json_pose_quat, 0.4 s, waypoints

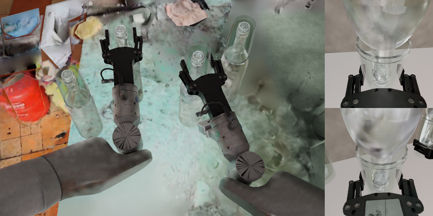R 612 -65 261, 92 36 18, -36 93 0, 57. L 685 112 271, 98 11 17, -11 99 -1, 57. Camera 145 0 862, 50 2 -86, 2 -100 -1
{"right": {"position": [0.612, -0.065, 0.261], "rotation": [0.754, -0.117, 0.630, 0.142], "gripper": 0.057}, "left": {"position": [0.685, 0.112, 0.271], "rotation": [0.765, -0.039, 0.642, 0.041], "gripper": 0.057}}

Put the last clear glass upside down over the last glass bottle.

{"right": {"position": [0.613, -0.065, 0.252], "rotation": [0.752, -0.121, 0.633, 0.140], "gripper": 0.016}, "left": {"position": [0.684, 0.112, 0.261], "rotation": [0.763, -0.036, 0.644, 0.042], "gripper": 0.015}}
